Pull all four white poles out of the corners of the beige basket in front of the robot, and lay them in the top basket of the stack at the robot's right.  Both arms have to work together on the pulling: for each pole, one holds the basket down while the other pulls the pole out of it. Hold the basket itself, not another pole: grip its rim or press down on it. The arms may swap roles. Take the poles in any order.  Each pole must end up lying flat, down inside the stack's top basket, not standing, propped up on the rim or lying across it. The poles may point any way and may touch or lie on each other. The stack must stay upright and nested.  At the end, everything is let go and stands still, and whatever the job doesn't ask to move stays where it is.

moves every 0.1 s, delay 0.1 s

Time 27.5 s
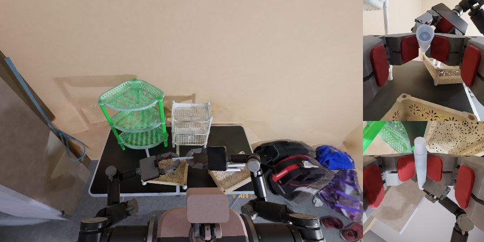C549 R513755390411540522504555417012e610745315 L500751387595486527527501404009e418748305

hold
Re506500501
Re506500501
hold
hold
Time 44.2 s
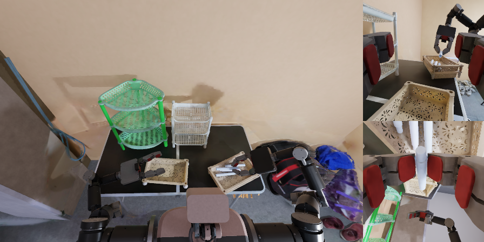C549 R591769378431572509502514401013e668717314 L471746379595484527527500404106e397745300

hold
R500509500
R500518500
R500528499
R499535499
R500527499
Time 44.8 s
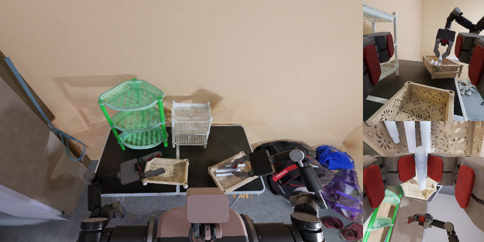C549 R591778378431572509502514401013e668720312 L471746379595484527527500404106e397745300

R500517498
R500507499500500499521
R500501500500500499521
R500498500500500500512
R500497500500500500512
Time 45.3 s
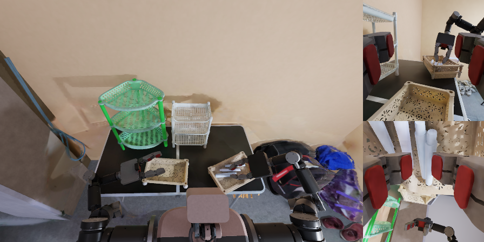C549 R591784378432573509502514401034e667723311 L471746379595484527527500404106e397745300

R502488500
R504479500500500500507
R511464500500500500521
R516451499500500500515
R518457499501500500532
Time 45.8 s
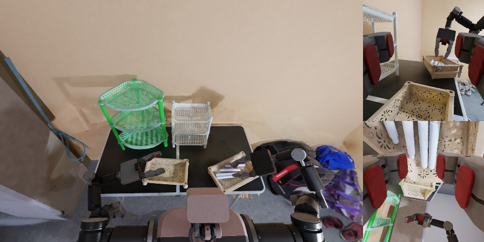C549 R594772377432573508503513401053e669718313 L471746379595484527527500404106e397745300

R519470499501500500532
R517480500500501500527
R513485500500501500518
R508490499500500500511
R505494500500500500506
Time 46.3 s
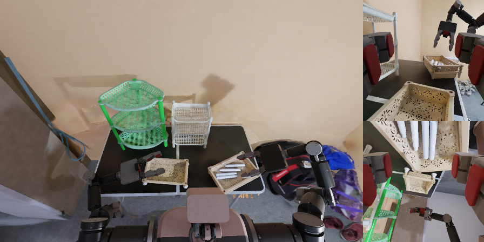C549 R602758376432573508502513401103e672709314 L471746379595484527527500404106e397745300

R502497500
hold
hold
hold
hold
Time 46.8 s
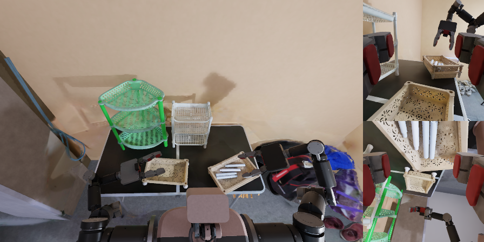C549 R603757376432573508502514401106e672708314 L471746379595484527527500404106e397745300

hold
hold
hold
hold
hold
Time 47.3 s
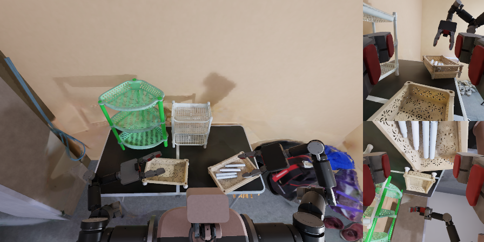C549 R603757376432573508502514401106e672708314 L471746379595484527527500404106e397745300

hold
hold
hold
hold
hold
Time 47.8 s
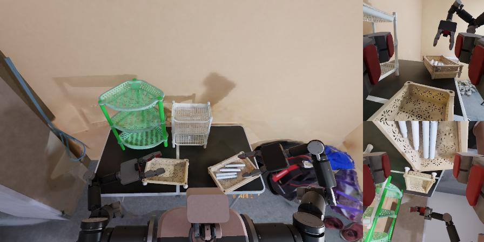C549 R603757376432573508502514401106e672708314 L471746379595484527527500404106e397745300

done
